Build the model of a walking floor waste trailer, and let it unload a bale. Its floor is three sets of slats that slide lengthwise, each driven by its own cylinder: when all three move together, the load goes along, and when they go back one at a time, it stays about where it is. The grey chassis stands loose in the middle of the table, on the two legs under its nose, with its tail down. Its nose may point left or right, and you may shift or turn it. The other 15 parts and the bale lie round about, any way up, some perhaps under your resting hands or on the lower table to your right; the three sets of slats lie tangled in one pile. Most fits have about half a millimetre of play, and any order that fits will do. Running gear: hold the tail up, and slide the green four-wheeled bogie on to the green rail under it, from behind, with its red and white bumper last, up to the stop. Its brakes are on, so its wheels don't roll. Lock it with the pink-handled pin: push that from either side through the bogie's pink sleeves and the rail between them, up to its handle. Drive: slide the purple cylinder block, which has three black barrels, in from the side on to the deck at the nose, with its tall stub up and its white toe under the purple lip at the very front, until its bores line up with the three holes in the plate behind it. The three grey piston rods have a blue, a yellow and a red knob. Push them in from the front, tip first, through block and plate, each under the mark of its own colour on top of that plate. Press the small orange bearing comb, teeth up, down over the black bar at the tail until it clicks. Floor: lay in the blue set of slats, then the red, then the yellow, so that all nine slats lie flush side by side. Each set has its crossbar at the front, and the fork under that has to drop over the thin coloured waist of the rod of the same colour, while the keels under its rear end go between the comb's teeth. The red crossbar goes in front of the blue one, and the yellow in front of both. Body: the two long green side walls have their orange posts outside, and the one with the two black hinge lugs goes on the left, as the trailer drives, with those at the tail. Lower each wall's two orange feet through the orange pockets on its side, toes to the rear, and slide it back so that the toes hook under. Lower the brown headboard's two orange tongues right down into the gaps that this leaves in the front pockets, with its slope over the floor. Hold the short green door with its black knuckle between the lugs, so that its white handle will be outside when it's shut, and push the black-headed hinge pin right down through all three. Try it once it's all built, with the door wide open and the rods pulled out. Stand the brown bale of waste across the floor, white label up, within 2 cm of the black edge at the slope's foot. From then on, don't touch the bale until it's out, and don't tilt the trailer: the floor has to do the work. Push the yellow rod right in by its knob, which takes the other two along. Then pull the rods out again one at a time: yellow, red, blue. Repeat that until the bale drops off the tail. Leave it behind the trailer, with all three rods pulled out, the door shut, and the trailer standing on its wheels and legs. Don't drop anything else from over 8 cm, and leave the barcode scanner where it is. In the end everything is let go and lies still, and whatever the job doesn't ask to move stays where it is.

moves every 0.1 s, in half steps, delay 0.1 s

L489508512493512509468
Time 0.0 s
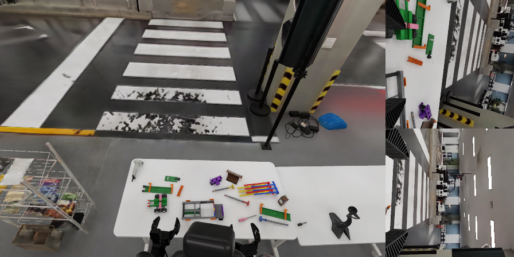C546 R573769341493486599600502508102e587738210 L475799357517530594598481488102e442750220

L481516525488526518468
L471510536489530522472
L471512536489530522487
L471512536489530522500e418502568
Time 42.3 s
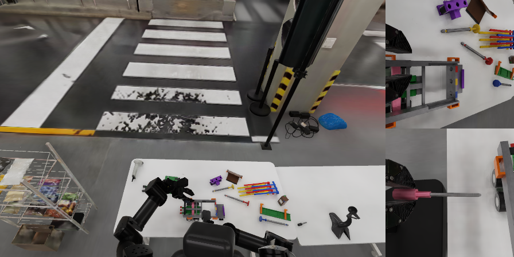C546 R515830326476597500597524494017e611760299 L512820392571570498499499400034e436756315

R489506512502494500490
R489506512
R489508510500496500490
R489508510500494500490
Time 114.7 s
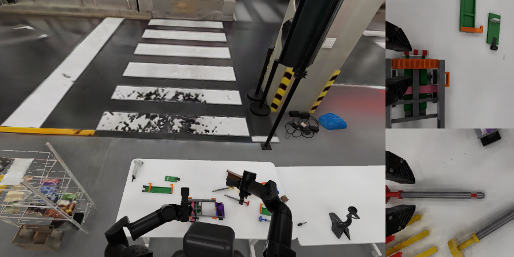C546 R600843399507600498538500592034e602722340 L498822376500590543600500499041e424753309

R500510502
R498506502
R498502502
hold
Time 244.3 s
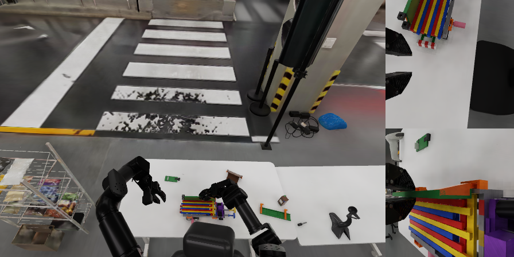C546 R523818393429570501498500400009e594761311 L462805380535592486407533482026e422697336

R490504499
R496504499
R498504498
R498504498
R498504498
R498504498
R498504498
R498504498
R498504498
R498502500500500498524
R498502500500500500524
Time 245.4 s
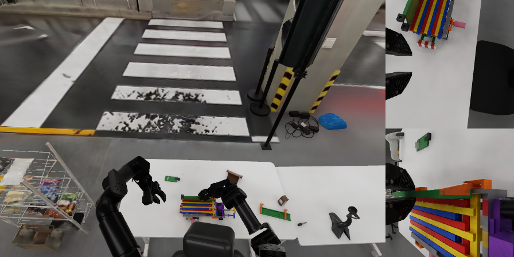C546 R522818393429571501498499400010e593761312 L462805380535592486407533482026e422697336

R498500498500500500521
R502500500498500500509
R524478499
R546454500
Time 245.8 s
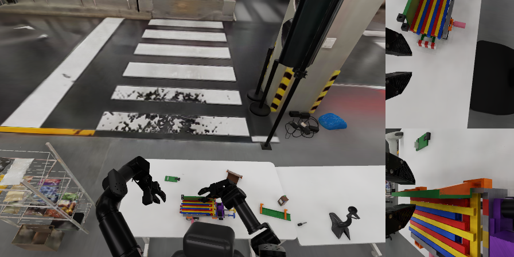C546 R522818393429571500498499400032e594761312 L462805380535592486407533482026e422697336

R554450493508490499536
R544460480512478498536
R530476470512468498528
R524484468514466498511
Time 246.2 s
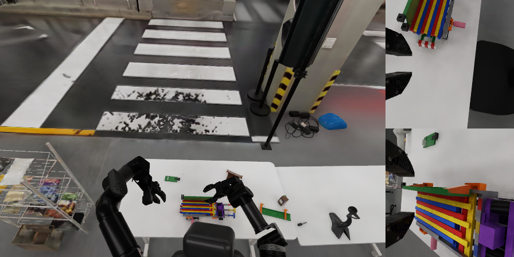C546 R531809390430571496509504400061e601759310 L462805380535592486407533482026e422697336

R522488467516464498500e518492500
R521490465514464498500
R522490469514466498500
R524490468514466496500
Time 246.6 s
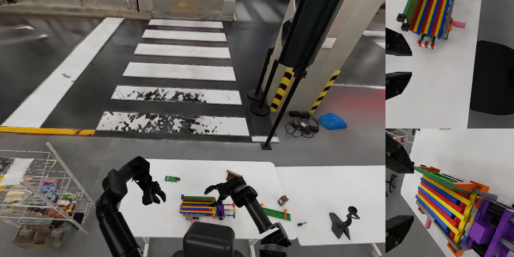C546 R534806383433573486535514407067e605758310 L462805380535592486407533482026e422697336

R522490467516464496500
R522490467516464498500
R526492470514466498500e530472514
R529494474514466496500e533464520
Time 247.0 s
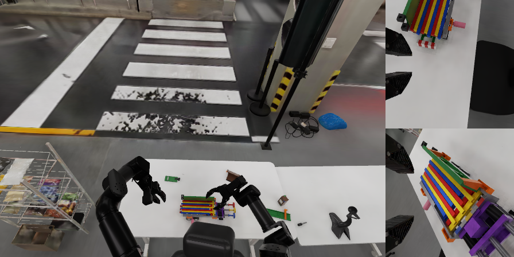C546 R538804376438575477557523421067e609755312 L462805380535592486407533482026e422697336

R537498479516464496500
R537500479516464496500
R546506486514466496500
R551508489514464496500
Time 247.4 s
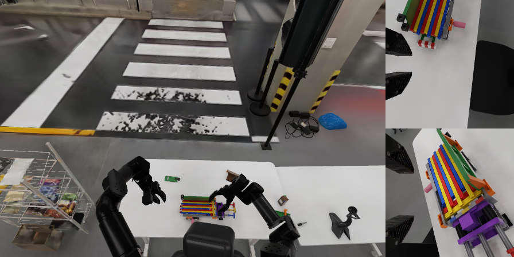C546 R545804371446579471575530441067e613748315 L462805380535592486407533482026e422697336

R554510493514468496500
R548510496512474496500
R540508499508478497500e503468526
R524504501504488497500e507470521
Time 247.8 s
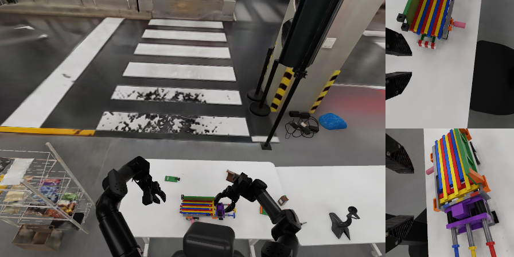C546 R553805369454582467586534462067e615743320 L462805380535592486407533482026e422697336

R522504501504492497500
R522504497504490497500
R520504499504490497500
R514502500504490499500e502474518
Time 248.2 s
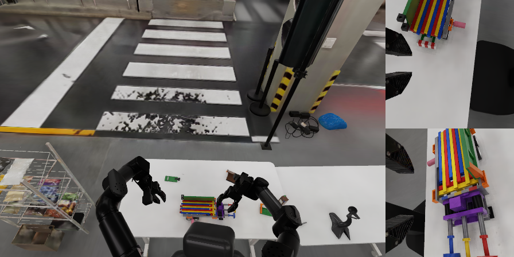C546 R557806369457584466589533470067e615739323 L462805380535592486407533482026e422697336

R514504500504490499500e505470520
R526504500505490495500
R520504499504492497500
R512500500
